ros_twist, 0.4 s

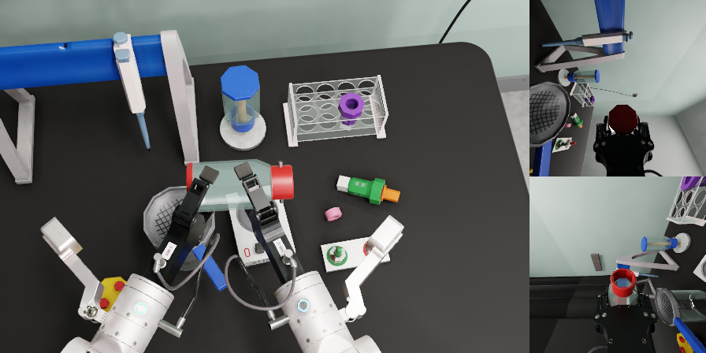R 489 -30 258, 94 33 0, 0 1 -100, 58. L 490 17 256, 84 -54 0, 0 0 100, 63. Camera 179 -19 1007, 39 -4 -92, -11 -99 0

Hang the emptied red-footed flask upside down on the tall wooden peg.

right_twist: {linear: {x: 0.000, y: 0.000, z: -0.001}, angular: {x: 0.00, y: 0.01, z: 0.00}}
right_gripper: {position: 0.047}
left_twist: {linear: {x: 0.000, y: 0.000, z: 0.003}, angular: {x: 0.00, y: 0.00, z: 0.00}}
left_gripper: {position: 0.045}
